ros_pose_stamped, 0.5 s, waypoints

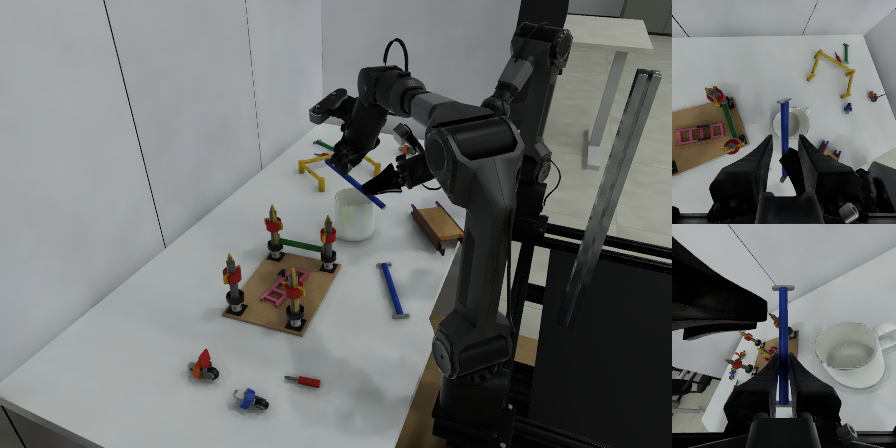R 269 3 149, 80 49 -36, 20 -77 -61, 11. L 307 17 206, 38 -35 -86, -26 -93 26, 33. Camera -31 842 643, 34 -77 -55, -91 -41 0
right_pose: {position: {x: 0.2692, y: 0.0026, z: 0.1486}, orientation: {x: -0.820, y: 0.068, z: -0.459, w: 0.334}}
right_gripper: {position: 0.0111}
left_pose: {position: {x: 0.3069, y: 0.0169, z: 0.2057}, orientation: {x: 0.958, y: -0.102, z: 0.215, w: 0.157}}
left_gripper: {position: 0.0326}

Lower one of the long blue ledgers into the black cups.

right_pose: {position: {x: 0.2690, y: 0.0028, z: 0.1487}, orientation: {x: -0.820, y: 0.068, z: -0.458, w: 0.335}}
right_gripper: {position: 0.0000}
left_pose: {position: {x: 0.3189, y: 0.0080, z: 0.1802}, orientation: {x: 0.958, y: -0.098, z: 0.220, w: 0.153}}
left_gripper: {position: 0.0322}
